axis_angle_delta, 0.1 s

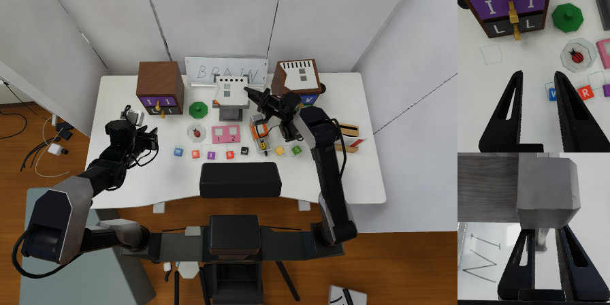R 511 -70 150, 57 82 1, -1 -1 100, 23. L 329 265 223, 75 -17 -64, -21 -98 0, 33. Camera -10 8 983, 32 0 -95, -2 -100 0

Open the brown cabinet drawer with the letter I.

right position: 0.0 0.0 0.0; gripper: 2.4
left position: 0.2 0.0 -0.2; rotation: 0.57 0.46 0.68 0.2; gripper: 3.4
